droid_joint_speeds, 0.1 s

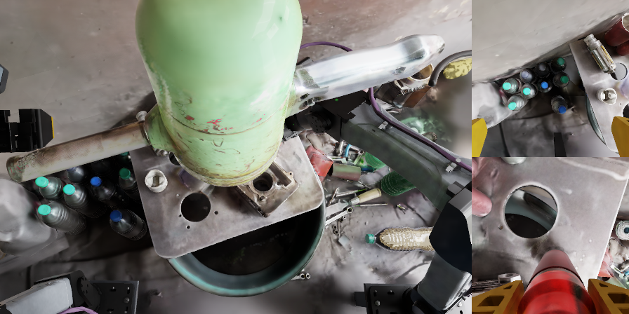R joints 37 114 93 -41 -2 -1, 386 -59 118, 35 31 -88, 64 -77 -2, 45. L joints 14 77 97 -83 7 11, 275 406 308, 47 -1 -88, 1 -100 1, 93. Camera 28 34 824, 36 0 -93, 1 -100 0

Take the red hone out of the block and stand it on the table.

[-0.01, -0.01, -0.01, -0.04, -0.02, 0.00, 0.24, 0.00, 0.00, 0.00, 0.00, 0.00, 0.00, 0.00]
